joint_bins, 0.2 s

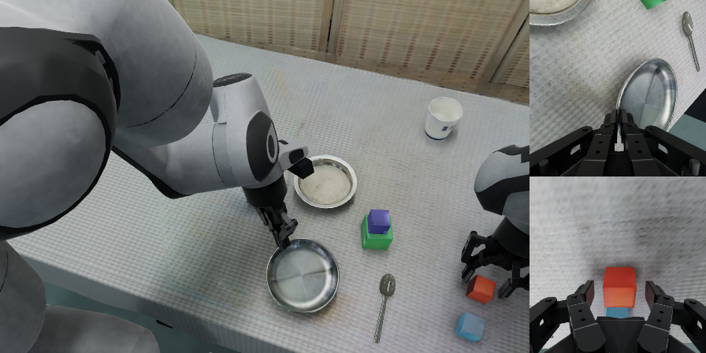R joints -14 16 4 -138 -1 131 -45, 385 -314 35, -39 6 -92, -15 -99 -1, 58. L joints 10 4 -27 -152 -38 140 6, 333 74 70, -27 -37 -89, -52 -72 46, 4. Camera -5 1 812, 52 17 -84, 32 -95 1

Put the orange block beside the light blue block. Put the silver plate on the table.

128 117 128 126 129 119 127 174 127 129 128 126 122 133 127 0
